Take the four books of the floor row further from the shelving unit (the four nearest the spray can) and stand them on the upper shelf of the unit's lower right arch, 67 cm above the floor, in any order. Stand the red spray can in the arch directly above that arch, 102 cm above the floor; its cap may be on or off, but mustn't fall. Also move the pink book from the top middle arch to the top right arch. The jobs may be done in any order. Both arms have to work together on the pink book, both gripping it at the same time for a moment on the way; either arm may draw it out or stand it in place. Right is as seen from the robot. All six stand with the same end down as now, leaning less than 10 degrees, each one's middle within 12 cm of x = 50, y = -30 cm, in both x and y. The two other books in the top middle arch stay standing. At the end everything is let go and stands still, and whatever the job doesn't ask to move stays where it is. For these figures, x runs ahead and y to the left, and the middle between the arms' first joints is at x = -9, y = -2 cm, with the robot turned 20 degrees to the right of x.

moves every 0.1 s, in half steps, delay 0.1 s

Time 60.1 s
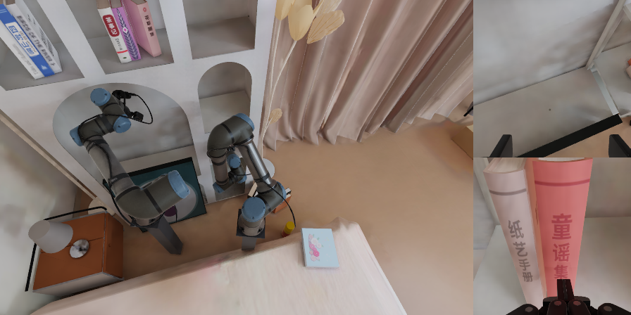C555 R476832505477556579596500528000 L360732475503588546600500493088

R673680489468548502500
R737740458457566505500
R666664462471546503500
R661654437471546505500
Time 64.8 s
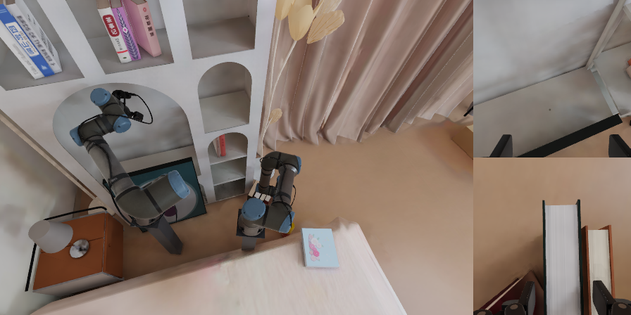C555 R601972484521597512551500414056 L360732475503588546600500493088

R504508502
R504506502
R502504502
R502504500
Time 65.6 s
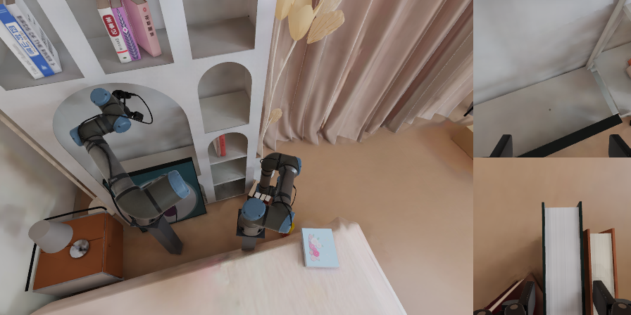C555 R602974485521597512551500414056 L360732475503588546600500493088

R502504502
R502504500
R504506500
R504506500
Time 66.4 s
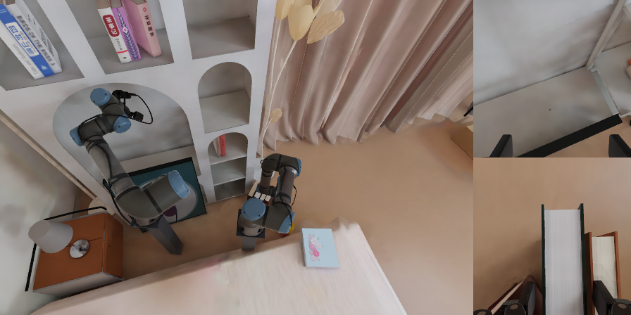C555 R603976486521597512551500414056 L360732475503588546600500493088

hold
R500500500500500500460
R500500500500500500460
R500500500500500500460
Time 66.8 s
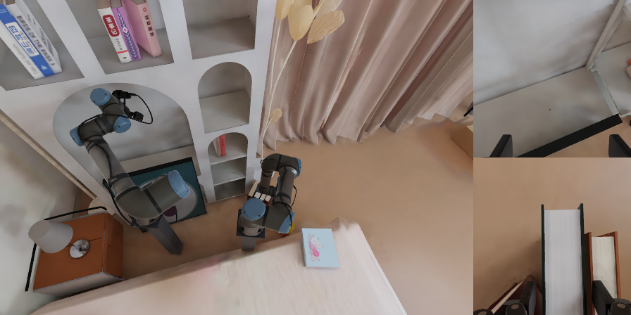C555 R603976485521597512551500414047 L360732475503588546600500493088

R500500500500500500461
R500496502500500500461
R500496504500500500461
R500500500
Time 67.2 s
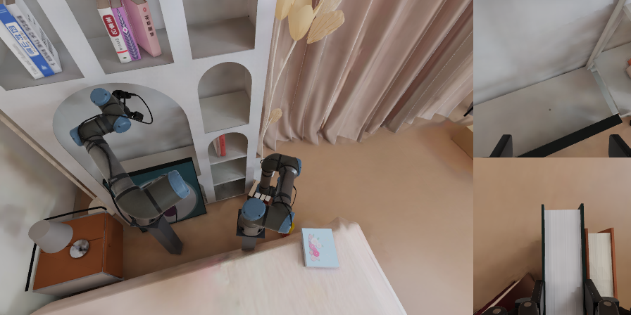C555 R602976484521597512551499414039 L360732475503588546600500493088

R500500500
R502500504
R498498498
hold
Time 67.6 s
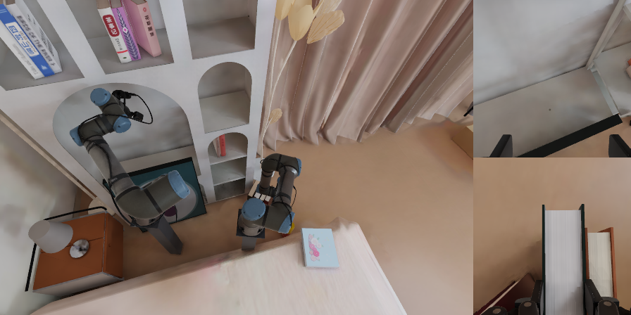C555 R602976484521597512551500414039 L360732475503588546600500493088

hold
R502498504
R502498504
hold
hold
hold
R500498502
R500500500
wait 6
R500498498500500500514
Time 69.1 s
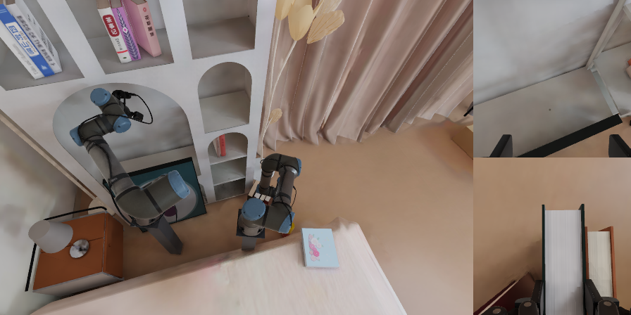C555 R602976484521597512551500414039 L360732475503588546600500493088

R500496498500500500511
R500496498500500500511
R500496502500500500505
hold
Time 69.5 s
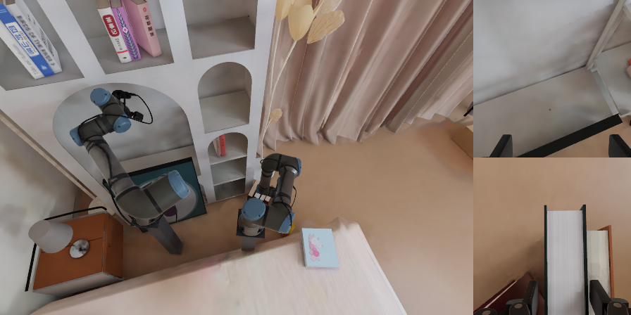C555 R602976483521597512551500414051 L360732475503588546600500493088

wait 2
R500474502
R500430502
R500412502
R500442502
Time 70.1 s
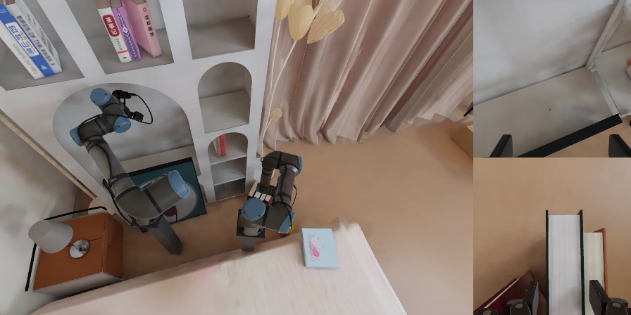C555 R602968483521597512551499414050 L360732475503588546600500493088

R500482500
hold
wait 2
R488498497
R465492490
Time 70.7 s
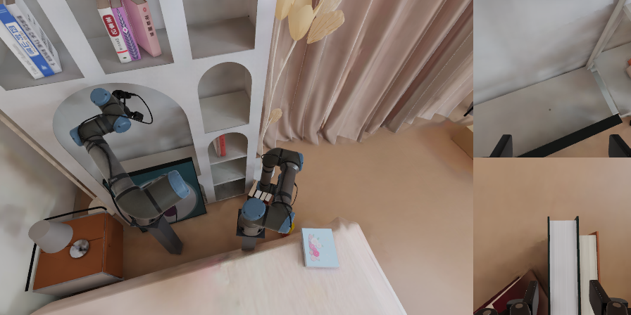C555 R602963483521597512551500414050 L360732475503588546600500493088

R455488487
R471490492
R492496497
hold
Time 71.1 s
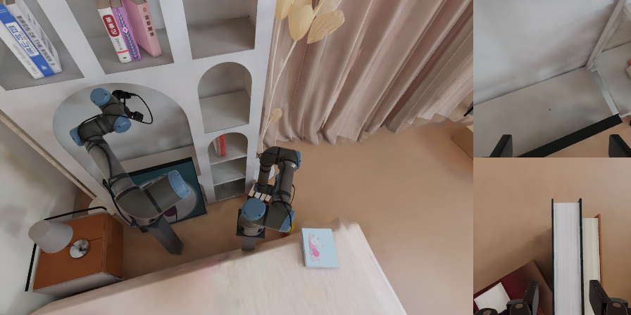C555 R596962482521597512551500414050 L360732475503588546600500493088

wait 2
R504510498500500500506
R508520497500500500506
R511528495500502500506
R509528493
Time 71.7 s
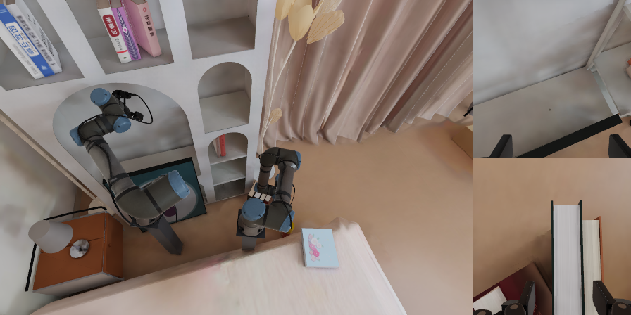C555 R597964482521597512551500414056 L360732475503588546600500493088

R505520495
R505518495
R504518497
R506520497
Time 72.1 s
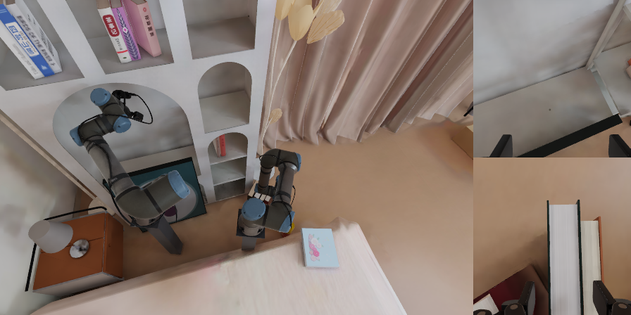C555 R599967481521597512551500414056 L360732475503588546600500493088

R504520498
R504518498
R504518498
R504516498
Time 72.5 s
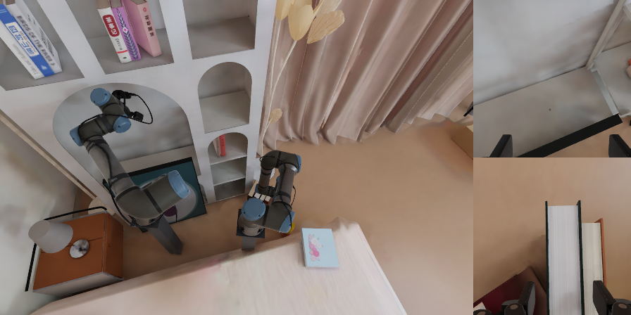C555 R600970482521597512551500414056 L360732475503588546600500493088

R504514498
R504514498
R504512498
R502512498
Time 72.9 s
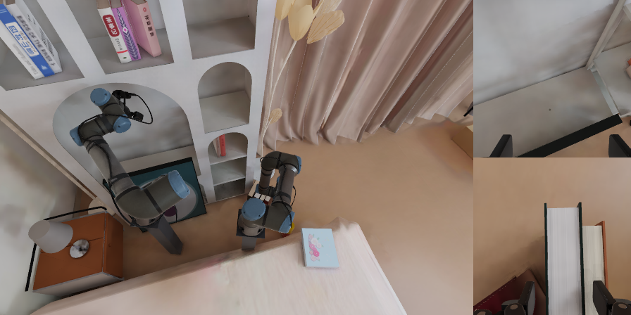C555 R601972482521597512550500414056 L360732475503588546600500493088

R502510498
R500510496
R500510496
R500510496
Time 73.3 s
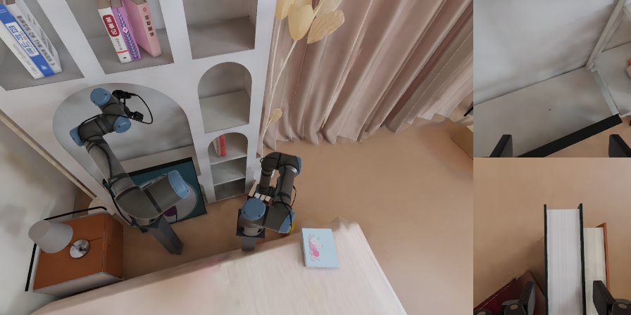C555 R601973483521597512550500414056 L360732475503588546600500493088

R502508498
R500508498
R500508498
R500510498
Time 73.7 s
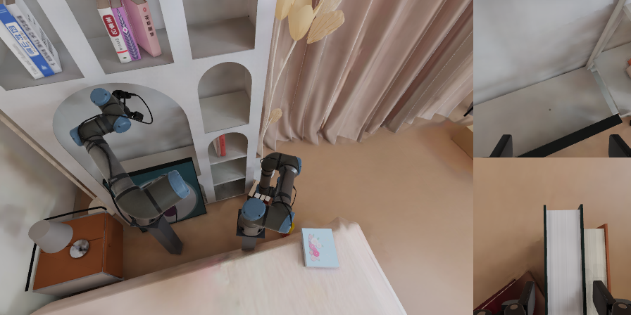C555 R602974483521597512550500414056 L360732475503588546600500493088

R500508498
R500508496
R500508496
R502510496
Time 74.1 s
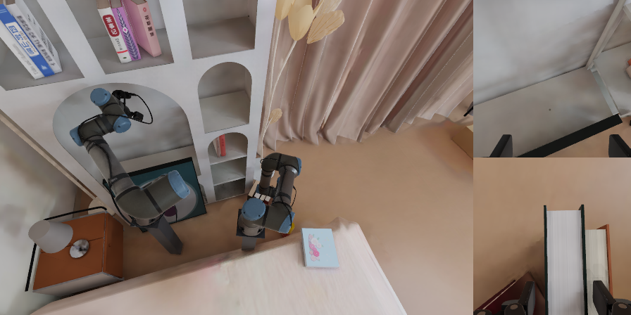C555 R602975483521597512551500414056 L360732475503588546600500493088

R502510498
R500508498
R498506498
R498504496
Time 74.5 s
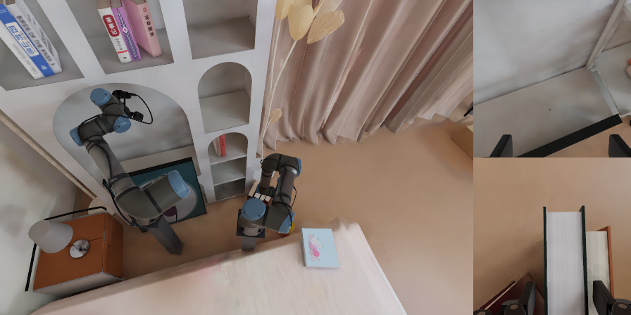C555 R602975483521597512550500414056 L360732475503588546600500493088

R498504496
hold
hold
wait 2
R500500500500500500460
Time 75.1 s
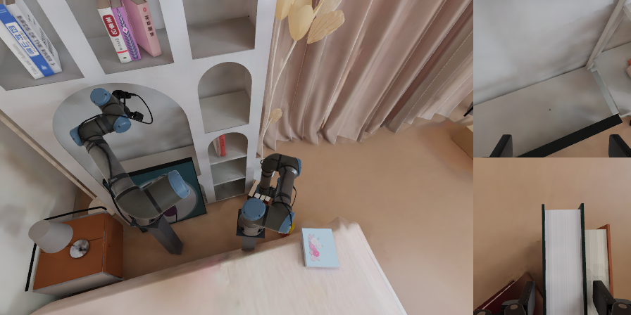C555 R602976483521597512551500414056 L360732475503588546600500493088

R500500500500500500460
R500500500500500500460
R500500500500500500461
R500500500500500500461
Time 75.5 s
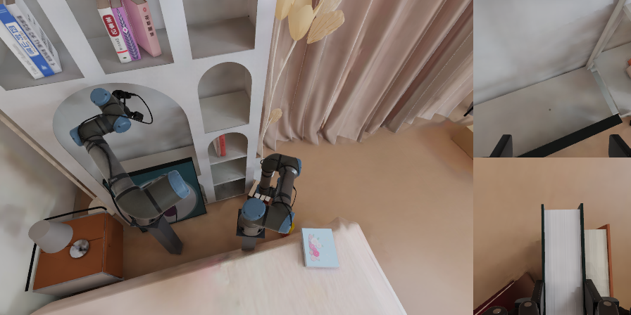C555 R602976483521597512551500414039 L360732475503588546600500493088

R500500500500500500461
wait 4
R500492500
R500486500
R502486500
